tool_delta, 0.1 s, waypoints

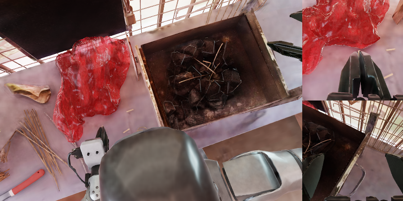R 283 452 236, -61 60 51, 66 4 75, 82. L -134 634 33, -11 45 89, 99 -5 14, 1. Camera 691, 0 98 18, 100 0 0

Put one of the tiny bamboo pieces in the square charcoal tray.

R500500500 L507508507492503502499
